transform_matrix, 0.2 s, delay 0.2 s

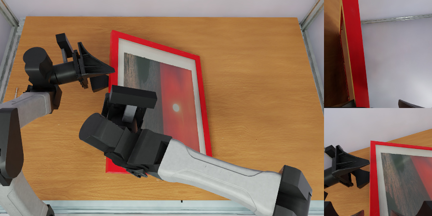R 283 108 210, 88 15 -46, -1 -94 -33, 46. L 398 135 190, 28 -96 -2, -10 -4 99, 74. Camera 18 5 843, 40 -1 -92, 0 -100 2
right matrix: 0.482 -0.006 0.876 0.283 -0.290 -0.945 0.153 0.108 0.827 -0.328 -0.457 0.210; gripper: 0.046
left matrix: 0.956 -0.097 0.276 0.398 0.273 -0.044 -0.961 0.135 0.106 0.994 -0.016 0.190; gripper: 0.074

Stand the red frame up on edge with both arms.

right matrix: 0.485 0.012 0.875 0.279 -0.318 -0.929 0.188 0.116 0.815 -0.369 -0.447 0.221
left matrix: 0.951 -0.088 0.297 0.402 0.293 -0.049 -0.955 0.136 0.099 0.995 -0.021 0.184
